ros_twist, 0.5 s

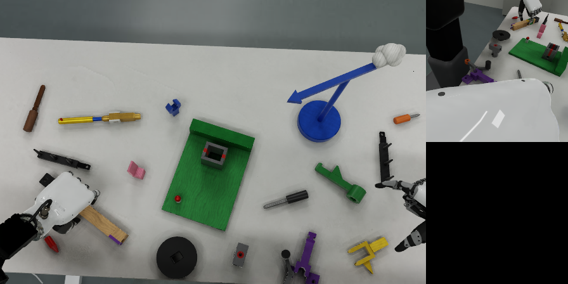R 322 -299 154, -23 85 -48, 95 30 8, 95, tips -42 98 188, -33 204 188, -48 131 147, -67 136 137, -87 143 129. L 316 287 19, -7 -11 -99, 84 -54 0, 37, tips 17 105 196, 16 175 200, 28 130 154, 49 134 148, 71 139 144. Camera 195 9 956, 30 2 -96, 6 -100 0

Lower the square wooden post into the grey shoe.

right_twist: {linear: {x: 0.000, y: 0.000, z: 0.000}, angular: {x: 0.00, y: 0.00, z: 0.00}}
right_gripper: {position: 0.095}
right_thumb: {thumb_x: 0.000, thumb_y: 0.000, thumb_z: 0.000}
right_index: {index_x: 0.000, index_y: 0.000, index_z: 0.000}
right_middle: {middle_x: 0.000, middle_y: 0.000, middle_z: 0.000}
right_ring: {ring_x: 0.000, ring_y: 0.000, ring_z: 0.000}
right_little: {little_x: 0.000, little_y: 0.000, little_z: 0.000}
left_twist: {linear: {x: 0.000, y: -0.001, z: 0.000}, angular: {x: 0.01, y: 0.00, z: 0.00}}
left_gripper: {position: 0.000}
left_thumb: {thumb_x: 0.001, thumb_y: 0.011, thumb_z: 0.000}
left_index: {index_x: 0.000, index_y: -0.009, index_z: 0.000}
left_middle: {middle_x: 0.000, middle_y: 0.000, middle_z: 0.000}
left_ring: {ring_x: 0.000, ring_y: 0.000, ring_z: 0.000}
left_little: {little_x: 0.000, little_y: 0.000, little_z: 0.000}
